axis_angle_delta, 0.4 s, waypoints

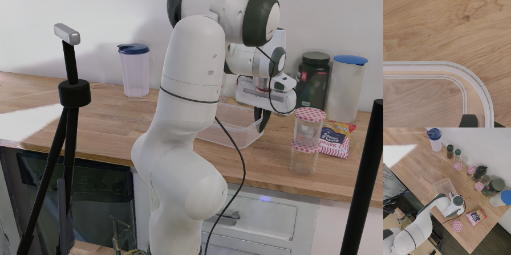R 565 -118 59, 2 2 -100, -38 -93 -3, 2. Camera -612 -202 620, 87 24 -43, 27 -96 0

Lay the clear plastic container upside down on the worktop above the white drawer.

position: -1.2 2.9 14.1; rotation: -0.93 0.35 0.11 29.3; gripper: 0.0
